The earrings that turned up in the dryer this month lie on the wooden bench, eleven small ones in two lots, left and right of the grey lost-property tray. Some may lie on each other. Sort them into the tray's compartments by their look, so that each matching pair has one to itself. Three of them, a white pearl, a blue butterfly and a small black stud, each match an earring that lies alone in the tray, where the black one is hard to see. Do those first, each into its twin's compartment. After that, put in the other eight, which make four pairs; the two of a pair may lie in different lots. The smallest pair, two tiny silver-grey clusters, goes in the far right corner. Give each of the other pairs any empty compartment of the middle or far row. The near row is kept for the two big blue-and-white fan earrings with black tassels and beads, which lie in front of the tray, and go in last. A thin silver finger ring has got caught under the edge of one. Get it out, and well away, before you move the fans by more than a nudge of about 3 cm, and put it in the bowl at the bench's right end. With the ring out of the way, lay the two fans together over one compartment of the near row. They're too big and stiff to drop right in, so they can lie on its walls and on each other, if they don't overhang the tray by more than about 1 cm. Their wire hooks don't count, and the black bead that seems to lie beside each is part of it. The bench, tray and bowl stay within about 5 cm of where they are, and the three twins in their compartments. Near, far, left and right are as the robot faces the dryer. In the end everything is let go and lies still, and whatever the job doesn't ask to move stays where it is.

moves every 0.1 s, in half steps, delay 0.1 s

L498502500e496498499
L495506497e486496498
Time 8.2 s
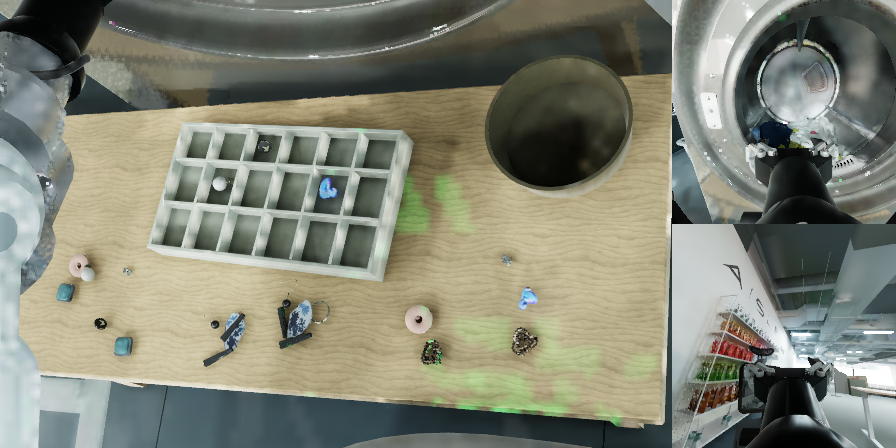C559 R669499178589456512508489401099e541599150 L409613371513530594599494488098e370631223

L491512493496502501500e471490495
L486522488494504501500e454482494
L476522488494506503500e439474490
L471526483493506505500e425466490
L468530479491506506500e413456490
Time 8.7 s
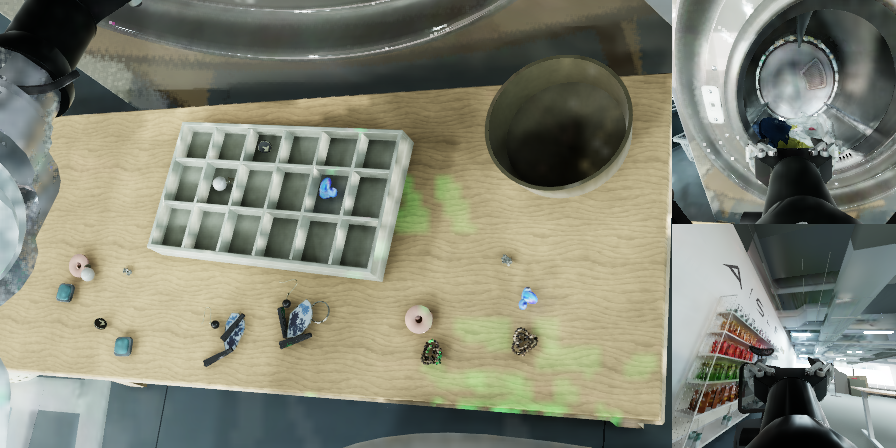C559 R669499178589456512508489401099e541599150 L407617369516534593599492485098e360627222

L465532475489508504500e405444492
L463532472485508505500e400432495
L462534470483508507500e394420500
L466532467483510507500e393408504
L465532463481510507500e394394508
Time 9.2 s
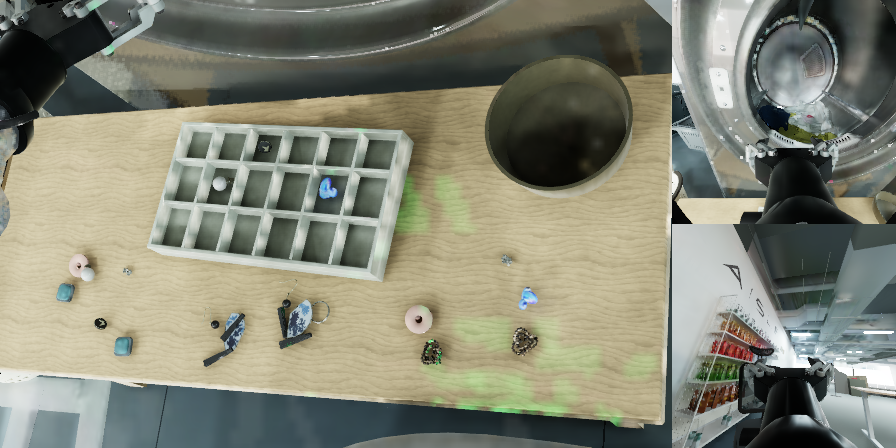C559 R669499178589456512508489401099e541599150 L401624363523544587597489480098e338612222

L469532461479510508500e399382517
L475534458475510510500e407372526
L478534453473510511500e417364536
L484530452473510509500e429358547
L487534447469510511500e443352556
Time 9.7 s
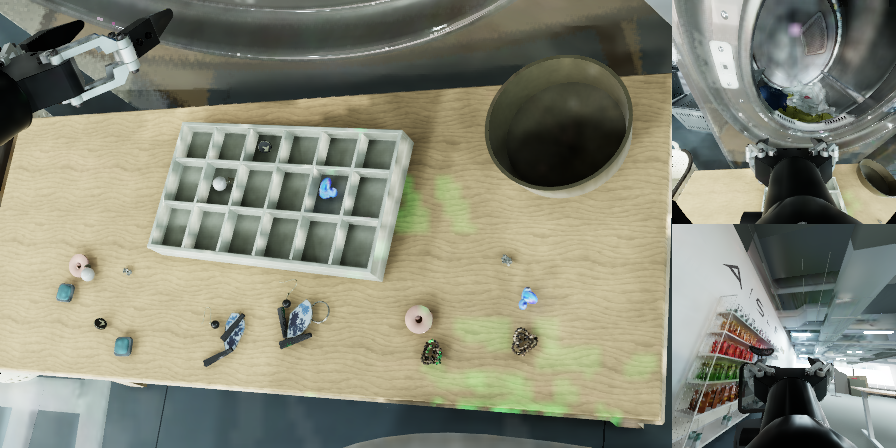C559 R669499178589456512508489401099e541599150 L396631353528561574596485476098e317585227

L492538442467508512500e457352568
L498534441467508512500e473354578
L503538435466506514500e490358585
L506542430464506516500e506366594
L514556414460508517500e521378598
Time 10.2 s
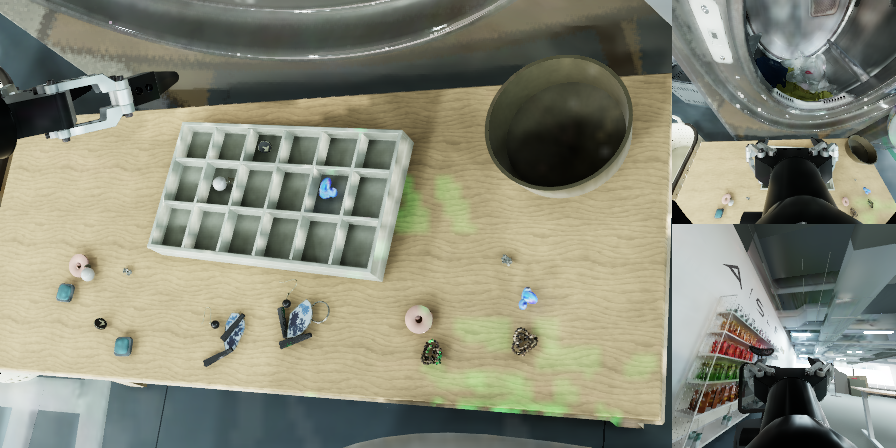C559 R669499178589456512508489401099e541599150 L396638340527581553596483478098e310552243

L508534428466504516500e533386596
L511522435470504517500e545394596
L510530425468504518500e553406595
L510530425470504517500e560420591
L505530424471502519500e563434585
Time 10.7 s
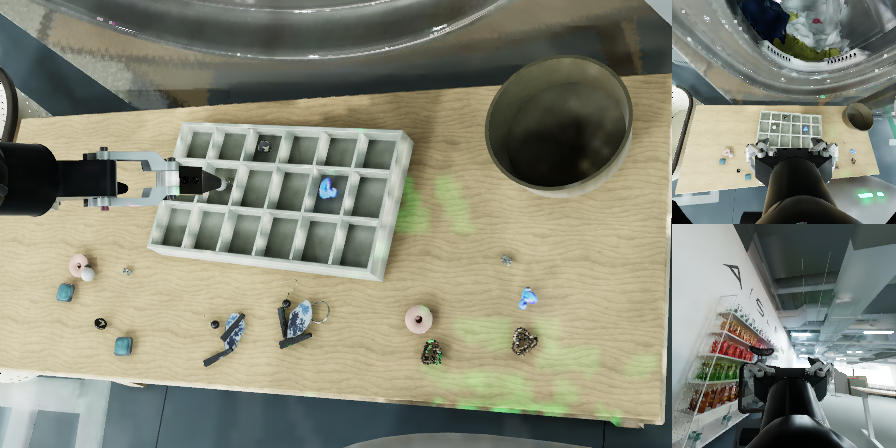C559 R669499178589456512508489401099e541599150 L399647321517595525598487483098e318527265

L506526426473502519500e566444580
L504522430476504516500e565454570
L501518437480504516500e559464559
L501514447484502513500e553472550
L502512455486502511500e544480541
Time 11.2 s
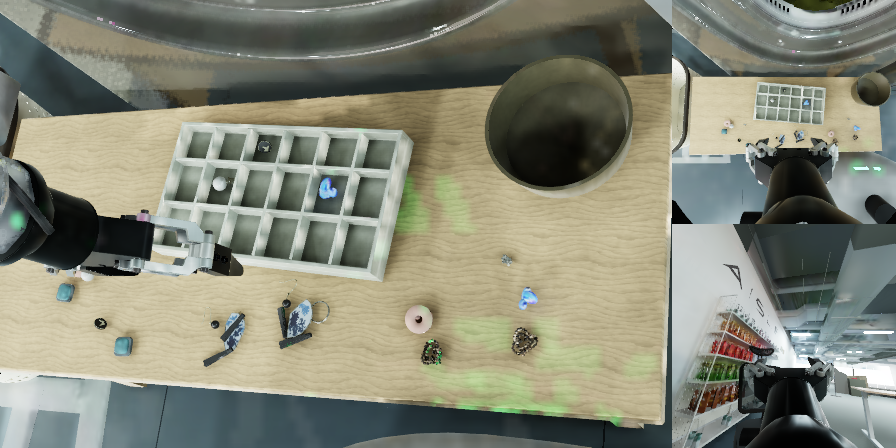C559 R669499178589456512508489401099e541599150 L400652305505600505599496486098e332516281

L501508467489502508500e533486529
L501506482495502505500e521492519
L499502492e510496509
L499502496
hold
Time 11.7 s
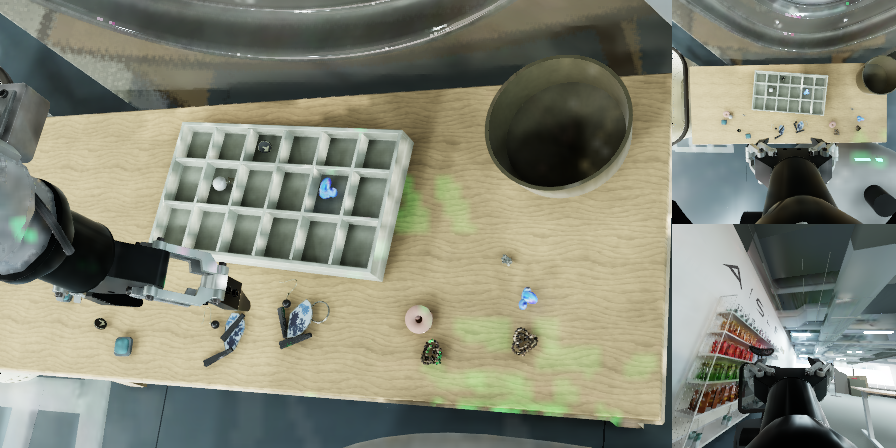C559 R669499178589456512508489401099e541599150 L400654300500600499599499485098e338513286

hold
hold
L476508500500500500460
L452516504500500500460
L437520513500496500460
L434518519502496500460
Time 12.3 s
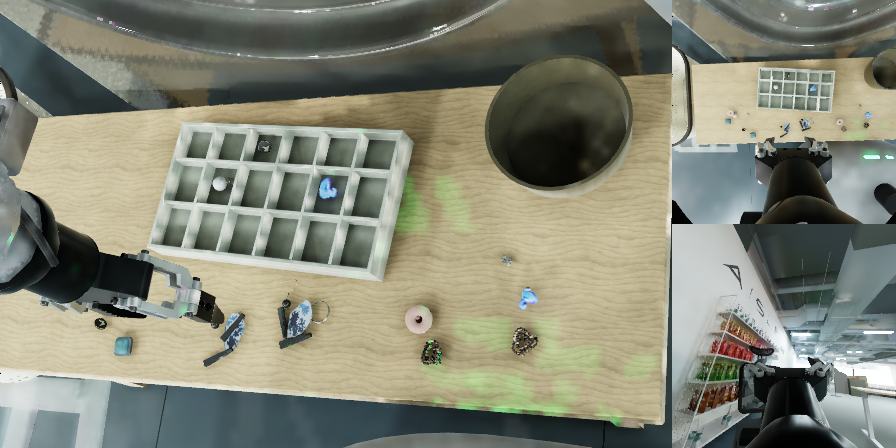C559 R669499178589456512508489401099e541599150 L394656299500600498599500484066e334514283

L444514518502496498465e453522453
L446514517502496498476e458520454
L440518518502496498490
L444516518
L445516520
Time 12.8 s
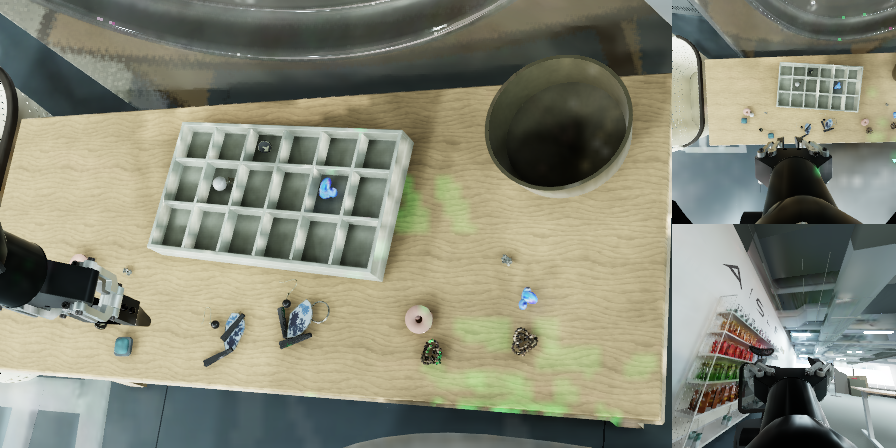C559 R669499178589456512508489401099e541599150 L379661301500600498599500484026e326518274

L443518520e498488486
L446518517e508480499
L462506517
L470506513
L473510511e512486512
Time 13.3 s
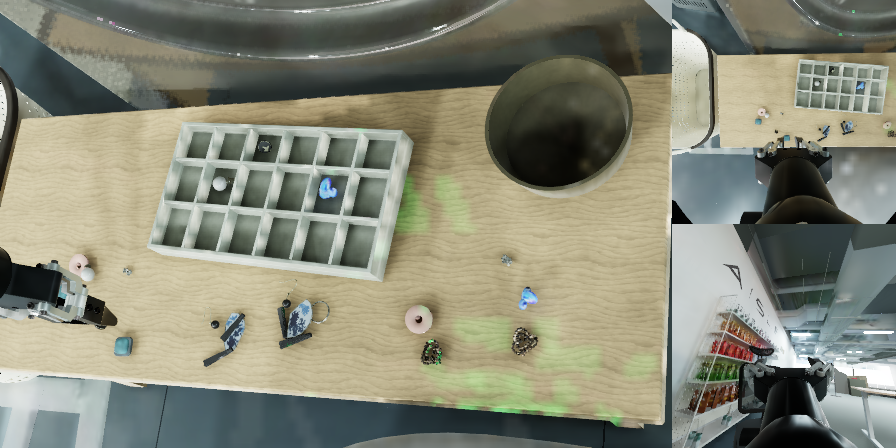C559 R669499178589456512508489401099e541599150 L367665304500600498599499486026e324517271

L471512509e517484517
L471510507
L476510504
L482510503
L484508501e517488517
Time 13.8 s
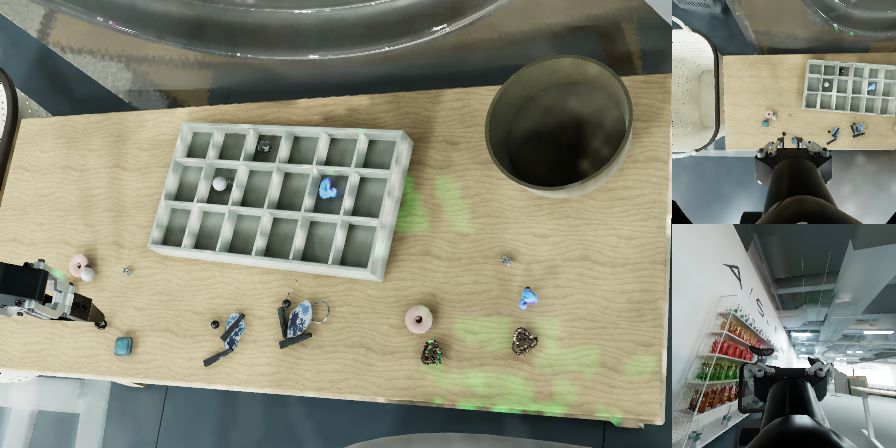C559 R669499178589456512508489401099e541599150 L362668305500600499599499486026e326515273

L486508498e520486521
L480506501
L486506502
L492504501
Le507494507
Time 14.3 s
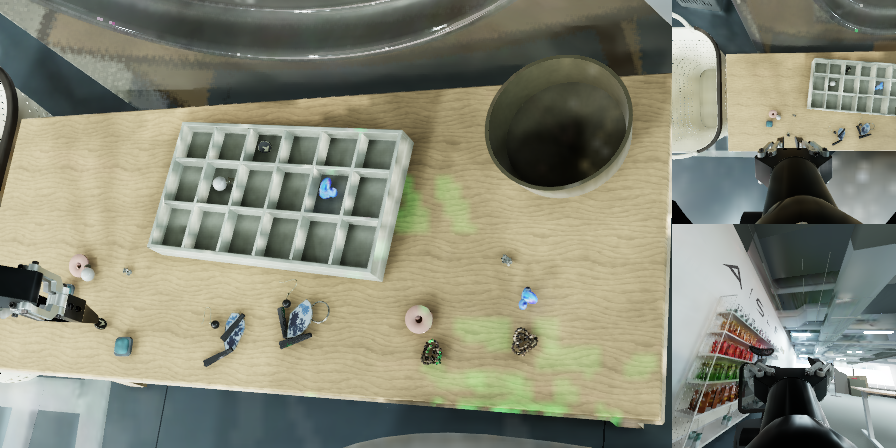C559 R669499178589456512508489401099e541599150 L359669306500600499599499486026e328514275

Le507494507
L496500499
hold
hold
hold
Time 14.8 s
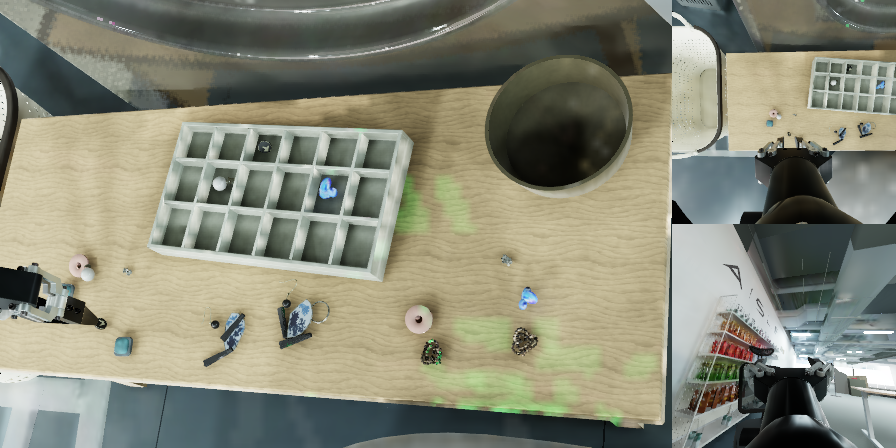C559 R669499178589456512508489401099e541599150 L359669305500600499599500486026e329513276

hold
L500506502
L500512502
L502516502
L502516500
L500518498e509508517
L500518498e509508517
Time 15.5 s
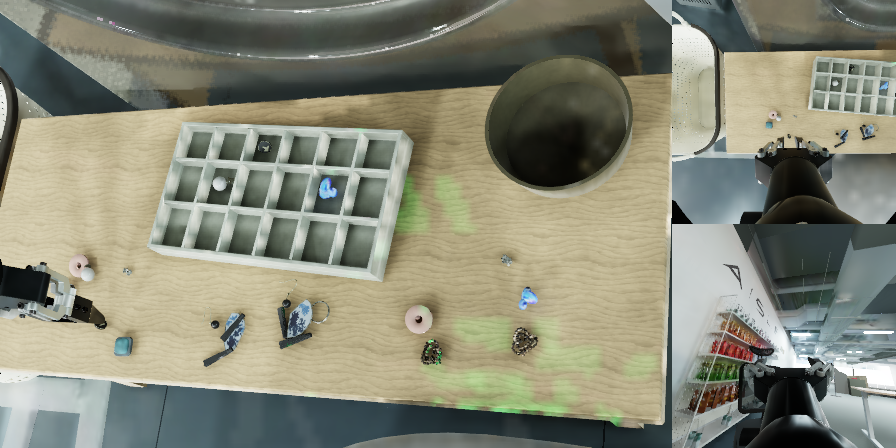C559 R669499178589456512508489401099e541599150 L359672306500600499599499486026e329515277

L499514496
L500512498
L500514500
L502512500
L501510496
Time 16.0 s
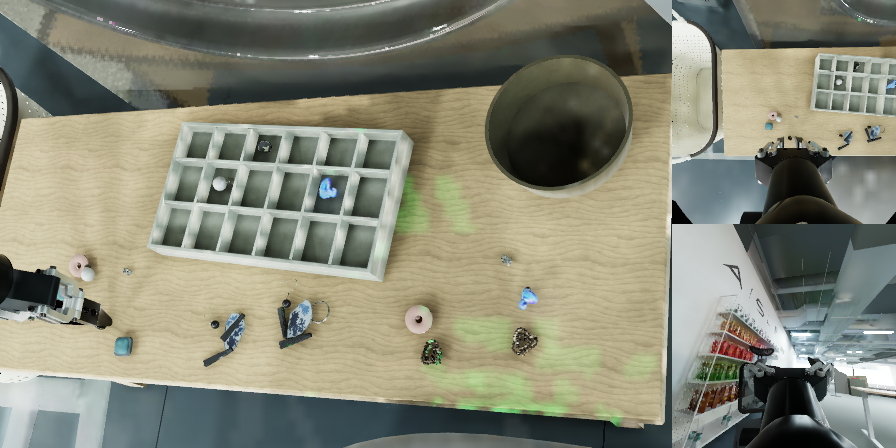C559 R669499178589456512508489401099e541599150 L359675306500600499599500486026e330517280

L502506498
L502506500
L502504502
L500504500
L500504502
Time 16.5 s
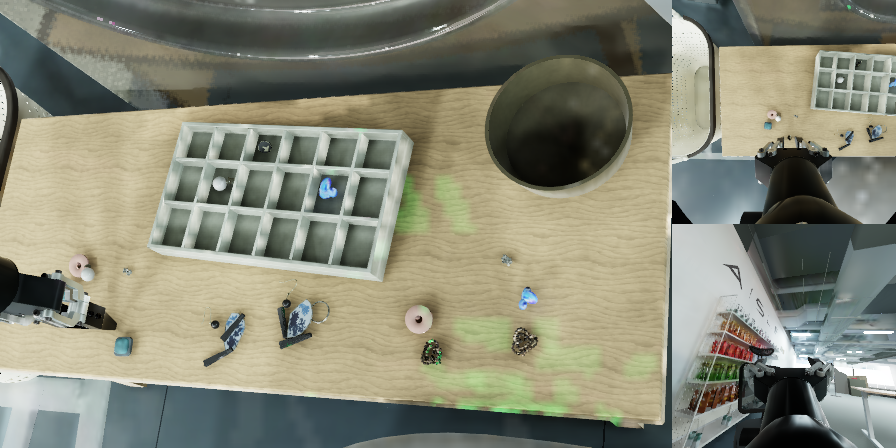C559 R669499178589456512508489401099e541599150 L359676306500600498599500486026e330518281

L502504502
L500500500
hold
L500498500
hold
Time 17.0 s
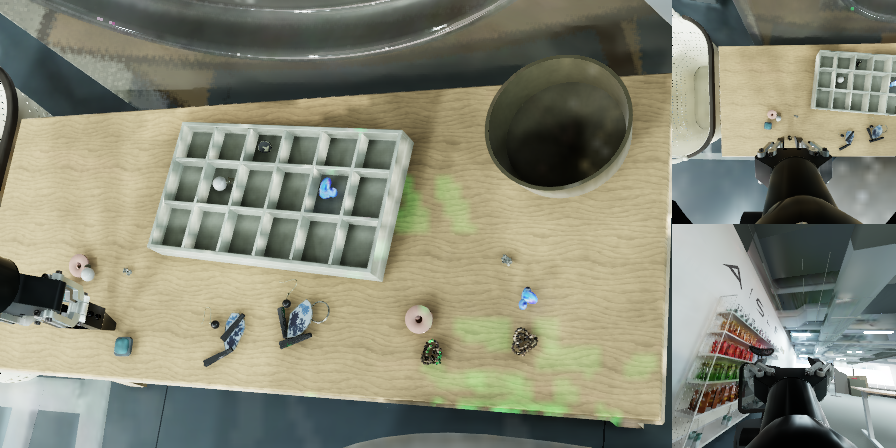C559 R669499178589456512508489401099e541599150 L359677306500600498599499486025e330518281

hold
hold
hold
L502500502500502500481
L502500502500502500481
L504500501500502500487
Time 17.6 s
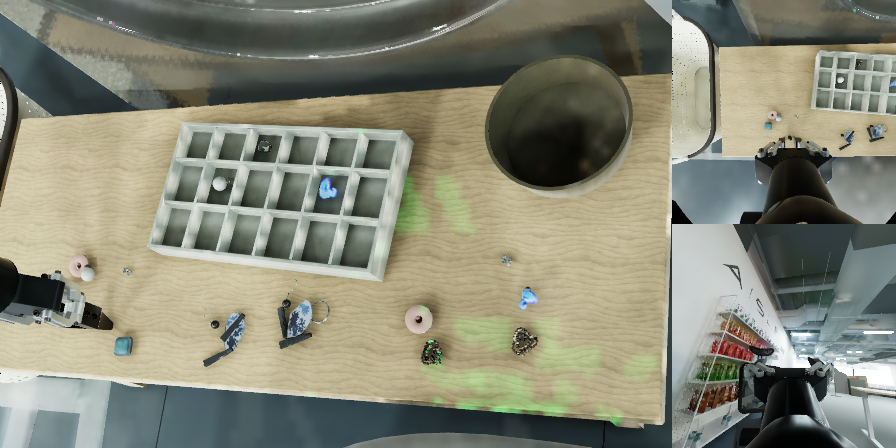C559 R669499178589456512508489401099e541599150 L359676306500600499599500485014e330518280

hold
L502494500
L500486500
L500456502
L503428506502500500506
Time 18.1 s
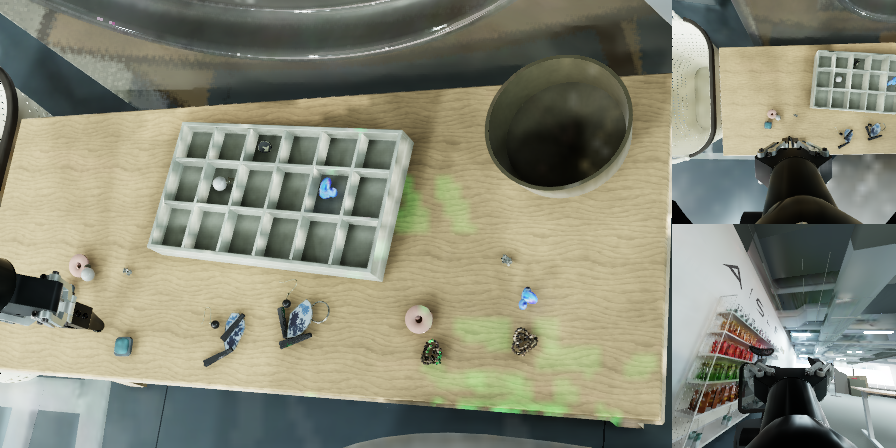C559 R669499178589456512508489401099e541599150 L359675305500600498599500485007e330517280

L507444515
L506472523e509474494
L502492510e509490505
hold
hold
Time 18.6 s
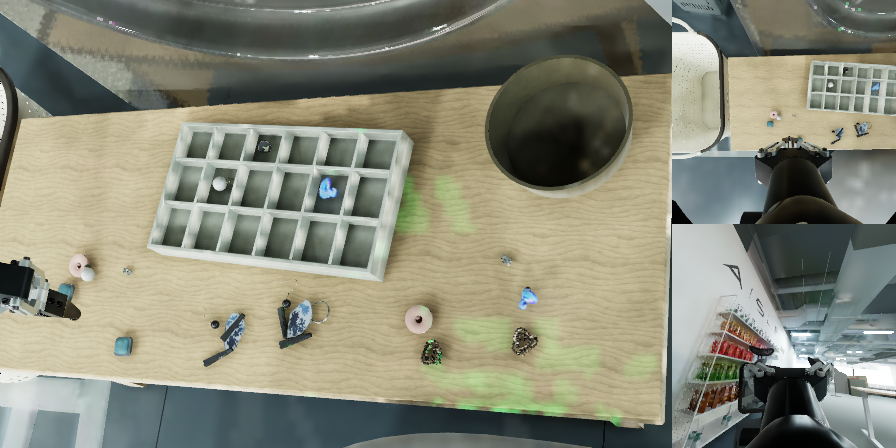C559 R669499178589456512508489401099e541599150 L359667306500600499599500485007e332509276

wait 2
L523492518502500500500
L546484535504500499500
L537488526
L536496520502502500500
L548498530502500500500
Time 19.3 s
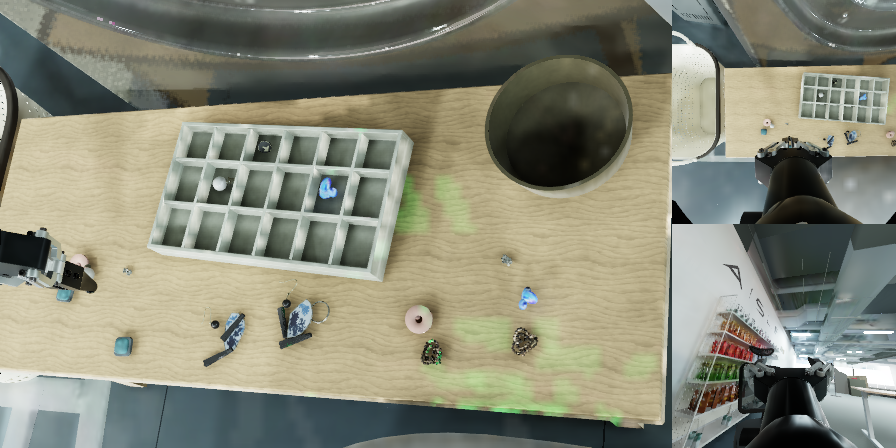C559 R669499178589456512508489401099e541599150 L366664311501600501599499485007e334509279

L560498543504500499500e538502546
L533504525e532500535
L530506523
L545504535502502502500
L558504545504502501500
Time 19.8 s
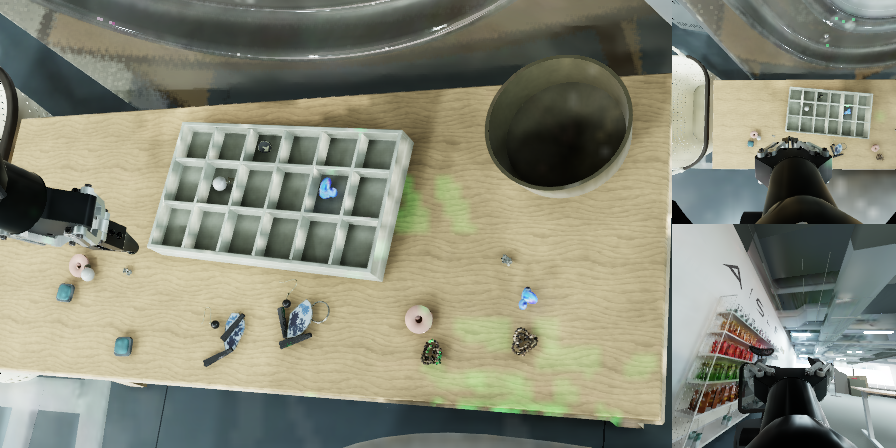C559 R669499178589456512508489401099e541599150 L378663320502600504599499486007e340510286

L534506523
L535508525502502502500
L546506535e519520527
L560504543504502499500e524524532
L537508524
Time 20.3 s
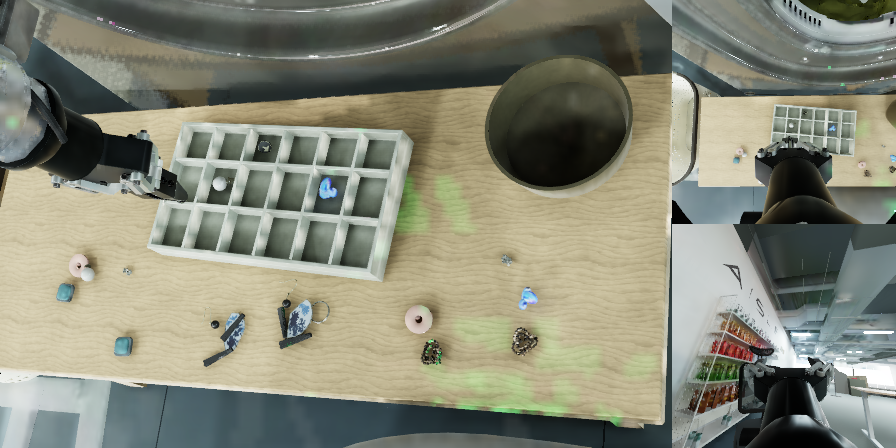C559 R669499178589456512508489401099e541599150 L391663329502600507599499486007e347512294

L532512521502500502500
L540512530
L546512533504502499500e515532526
L523512518e494532511
L518516509
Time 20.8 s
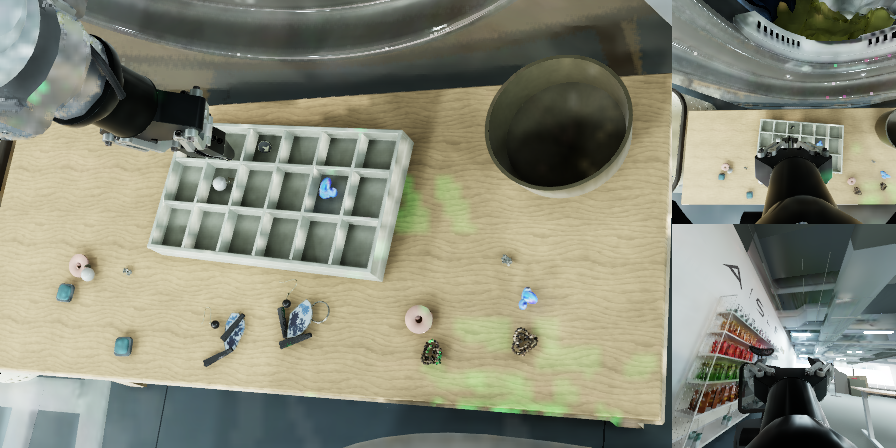C559 R669499178589456512508489401099e541599150 L400664337502599511599499485007e352516300

L516516511502498500500
L521512515e500528510
L513512506e491528506
L505516503
L498520498
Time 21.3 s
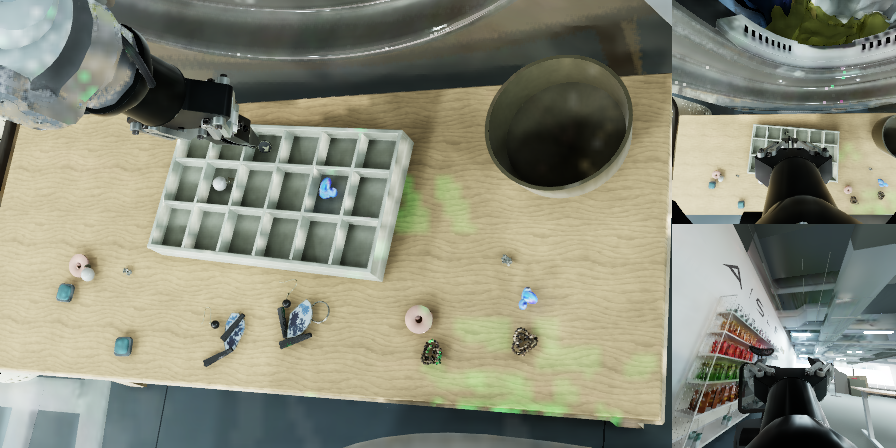C559 R669499178589456512508489401099e541599150 L404666339503599512599499485007e351521301

L500518500
L500516500e486528500
L500514502e481530497
L497518496
L495514497500500500514
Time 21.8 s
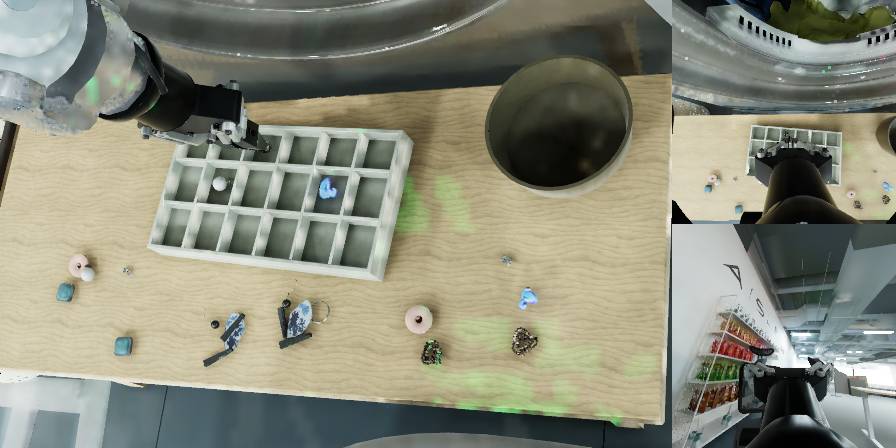C559 R669499178589456512508489401099e541599150 L405669339503599512599499485007e350526302

L498506500502500500509
L500502500500500500506
hold
hold
hold
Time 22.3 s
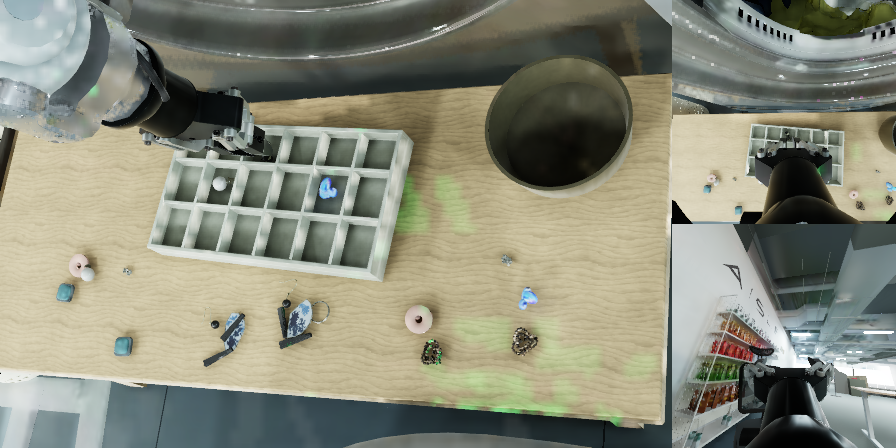C559 R669499178589456512508489401099e541599150 L404670339503599512599499485015e349526302

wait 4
L500482500
L500464500
L524452488500500500516
L546452474498500500516e497488494
L565468463498502498512e507504505
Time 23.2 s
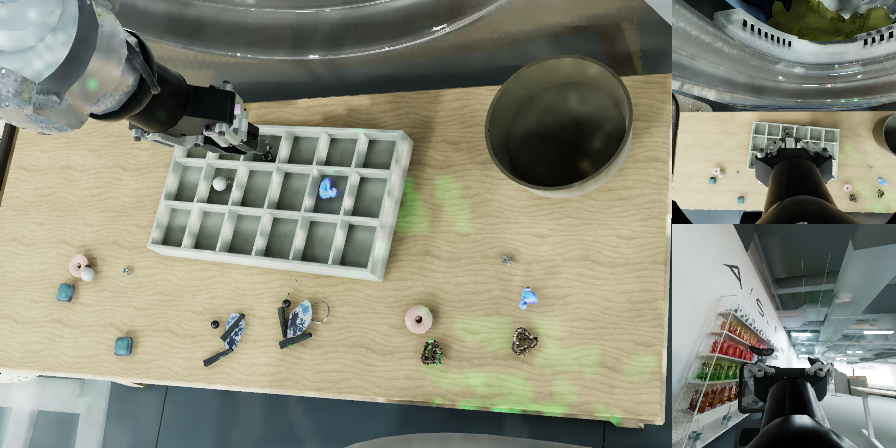C559 R669499178589456512508489401099e541599150 L405666338501599511599500486018e349524301

L566488458496500499500
L555502452
L559504453496504501500e522526521
L562506449494504501500e518538521
L558512448494502499500
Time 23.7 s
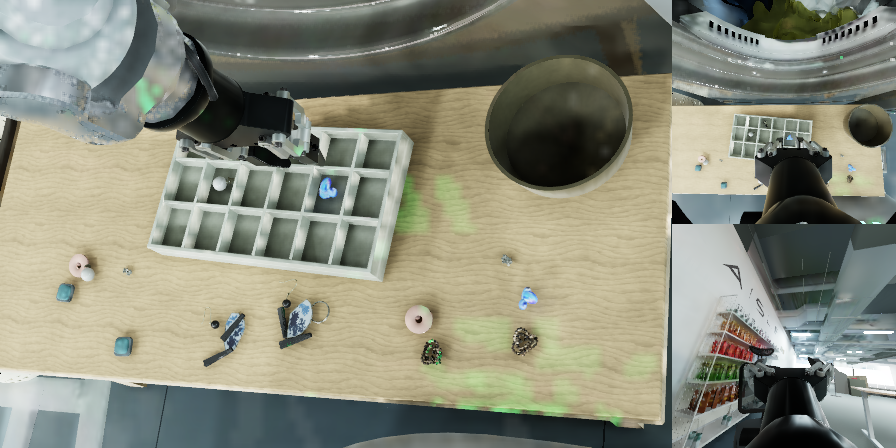C559 R669499178589456512508489401099e541599150 L421661329501600509599500486030e354526304

L556514448494502499500
L560510447494502501500
L559506453e522552521
L559506451494504501500e517564517
L559516441492500499500
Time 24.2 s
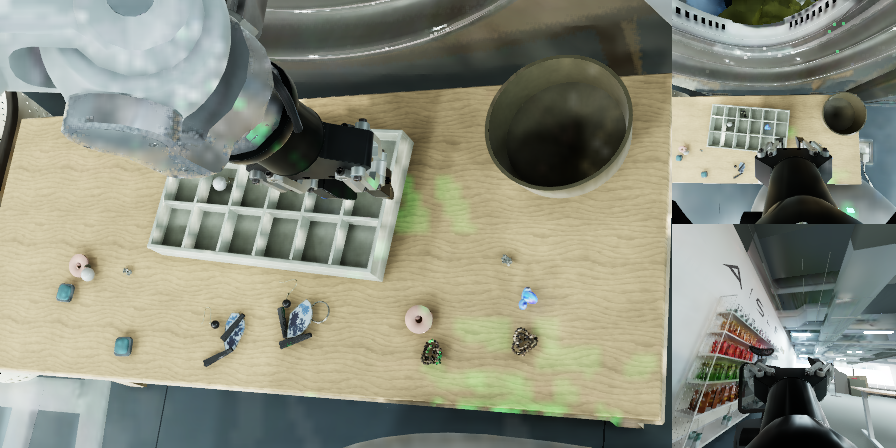C559 R669499178589456512508489401099e541599150 L436662319501600507599500486030e361534310

L554516446492500501500
L559512451494504501500e538554518
L559512455e533564515
L552518449494500499500
L532516462494502501500
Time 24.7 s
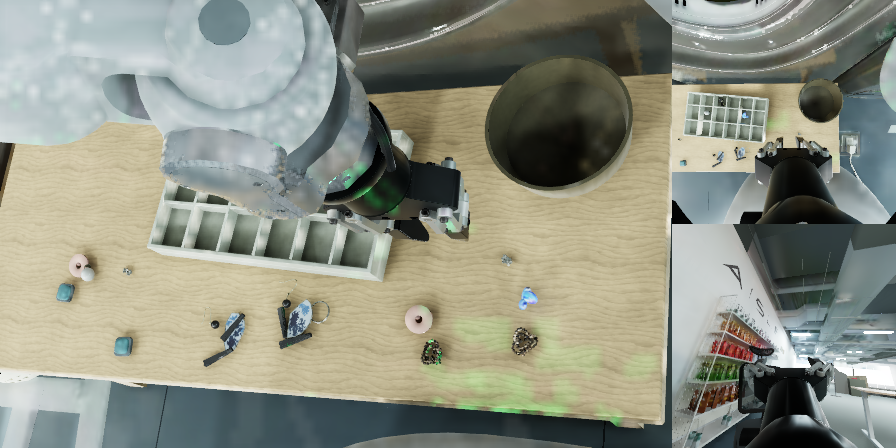C559 R669499178589456512508489401099e541599150 L449664309501600503599500486030e369546314

L527514477e515546504
L525514481498500500500e510550500
L524520472
L518518477
L518510485
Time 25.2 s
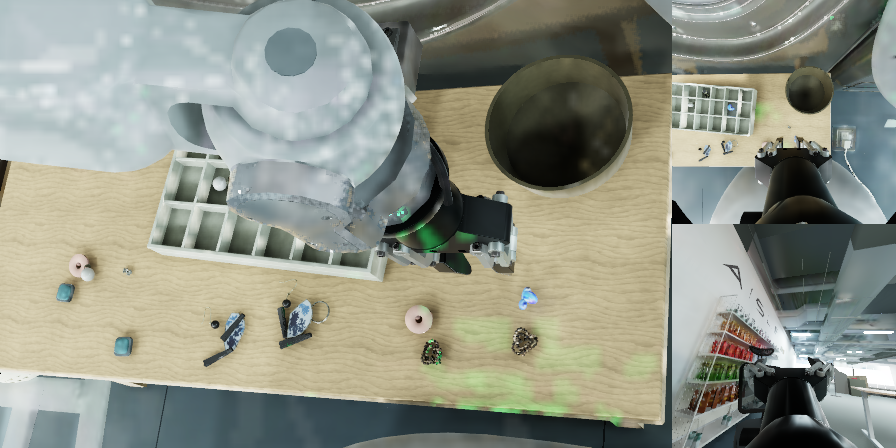C559 R669499178589456512508489401099e541599150 L456667303500600500599500486030e374555315

L514508489
L513508492498502500500e508520499
L513508492e506520499
L512508490
L509508490
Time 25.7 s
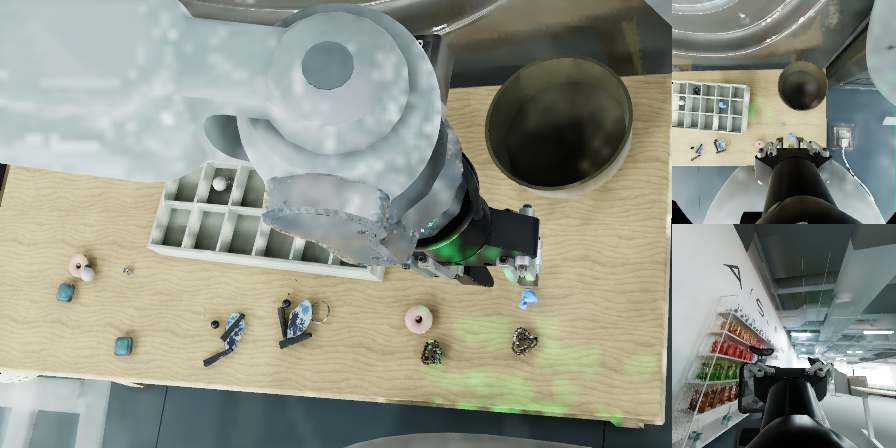C559 R669499178589456512508489401099e541599150 L459669301500600499599500485030e377558315

L506504497
hold
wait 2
L502516500
L506532497
L501534494
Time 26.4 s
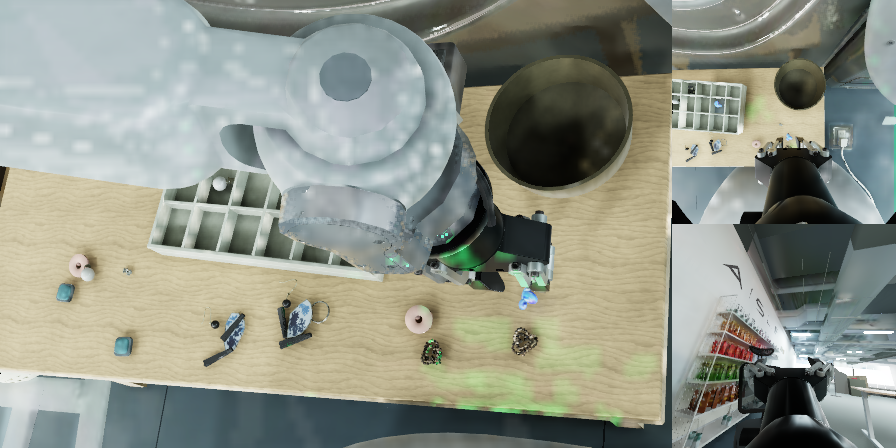C559 R669499178589456512508489401099e541599150 L461671300500600500599500485030e378560315

L499528494
L497518496
L497512496
L500508498498500500479
L498504498500500500479
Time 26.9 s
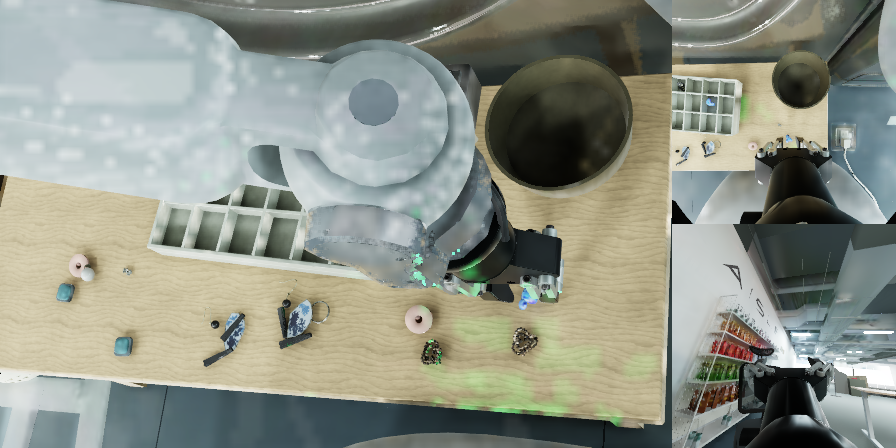C559 R669499178589456512508489401099e541599150 L461676300500600499599500485028e380562315

L498502498500498500484
L497502496500500500495
L498494498
L498486498
L498454500
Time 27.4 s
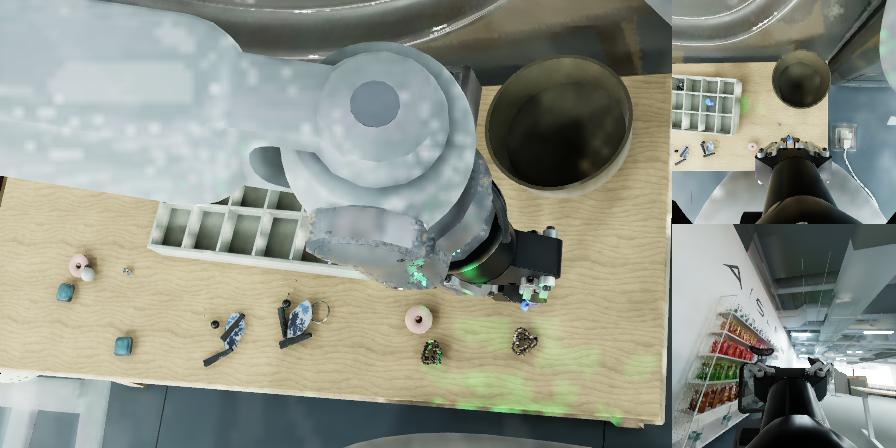C559 R669499178589456512508489401099e541599150 L461676299500600499599500485013e379562315

L501428504500500500505
L504446510
L502478510
L498494502
hold
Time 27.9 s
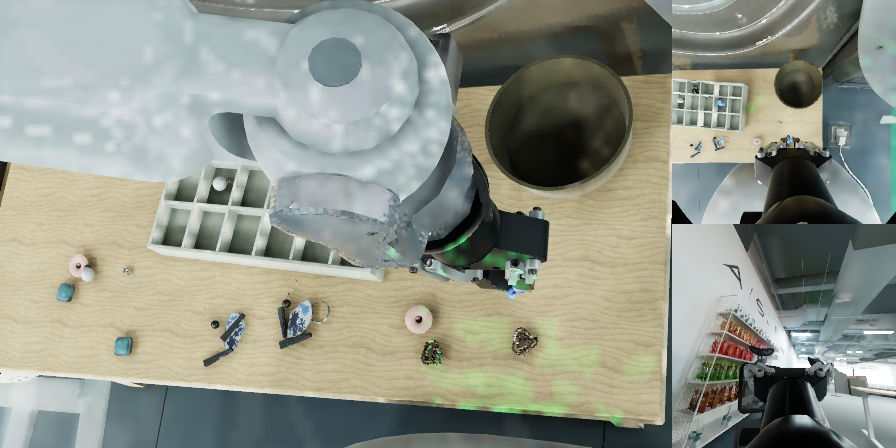C559 R669499178589456512508489401099e541599150 L461667299500600499599500485013e378558315

hold
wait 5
L478492514
L456482526500502498500
L438484541500502500500
L431490546502502500500
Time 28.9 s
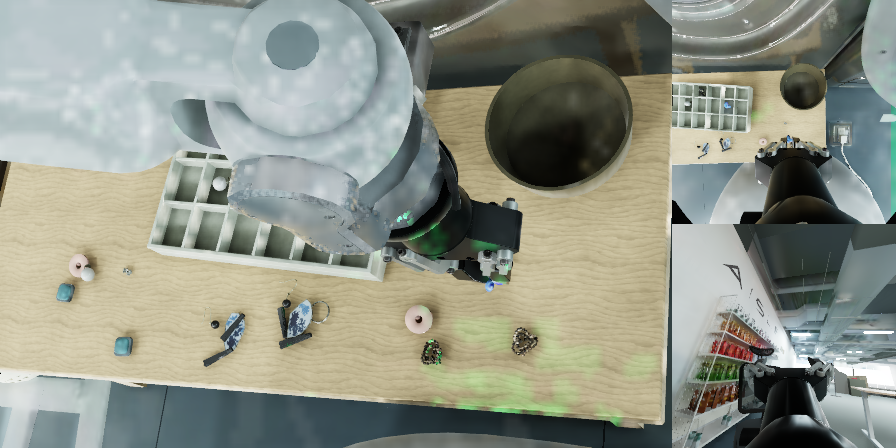C559 R669499178589456512508489401099e541599150 L456664302500600498599499483013e372555314

L436492543
L434496540
L432498542500500502500
L432500540
L435500546502500500500
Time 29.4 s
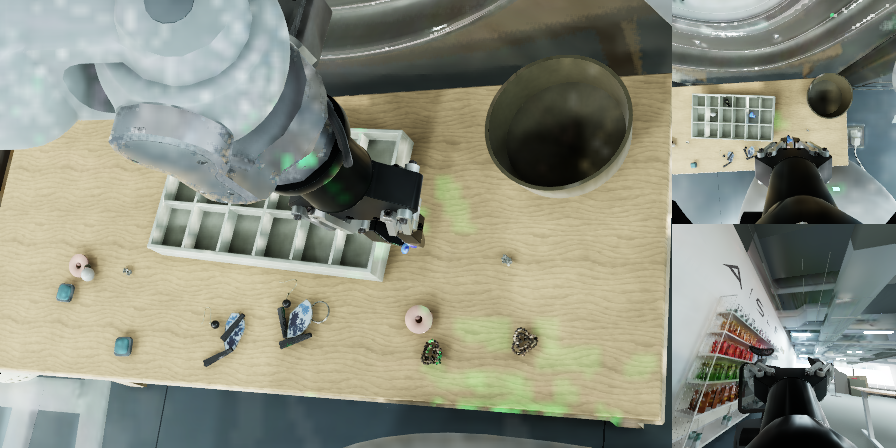C559 R669499178589456512508489401099e541599150 L442663310500600498598499481013e359551310

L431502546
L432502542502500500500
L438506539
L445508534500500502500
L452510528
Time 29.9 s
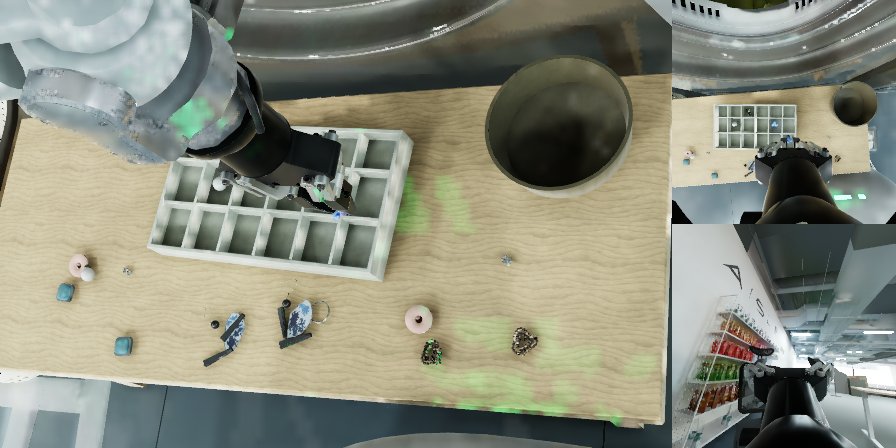C559 R669499178589456512508489401099e541599150 L426663320501600499598499478013e346548303

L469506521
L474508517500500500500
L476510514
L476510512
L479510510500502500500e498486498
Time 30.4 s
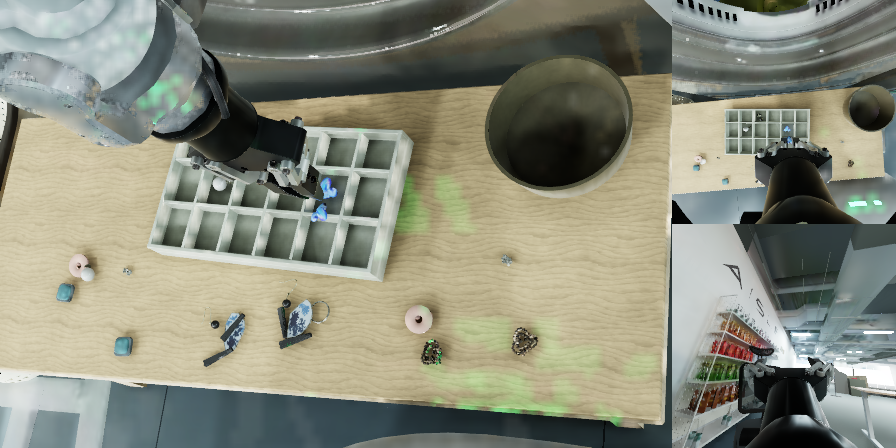C559 R669499178589456512508489401099e541599150 L420665324501600499597499478010e342548300

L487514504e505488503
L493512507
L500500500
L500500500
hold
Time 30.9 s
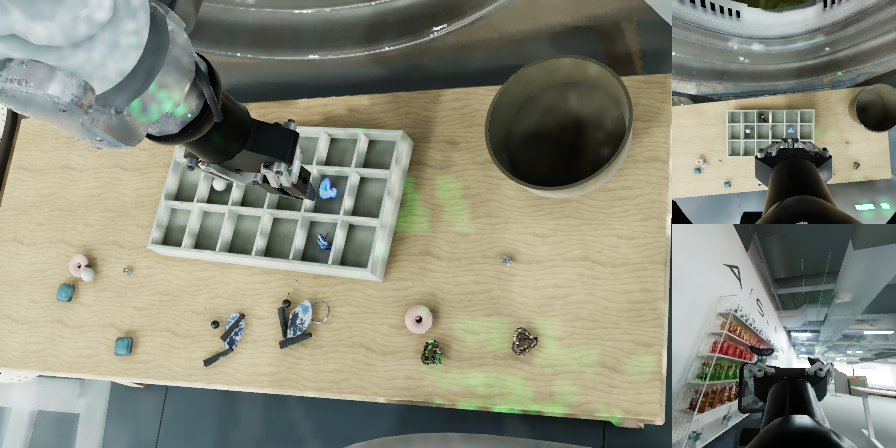C559 R669499178589456512508489401099e541599150 L418667325501600499597499477009e342547300

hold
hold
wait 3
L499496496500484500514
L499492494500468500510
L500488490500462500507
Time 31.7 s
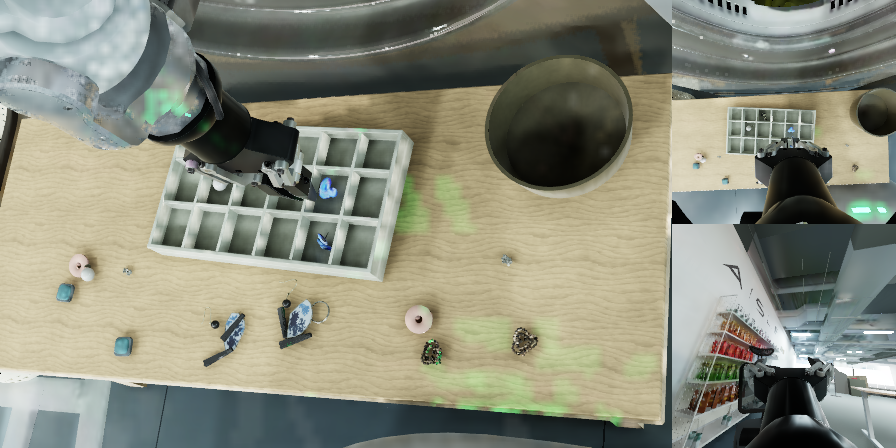C559 R669499178589456512508489401099e541599150 L418666324500600499599499485014e342547300

L502486486500464500500
L501490480500464500500
L500494478500462498500e481524483
L499498482498480498500e483526485
L496508478496482501500
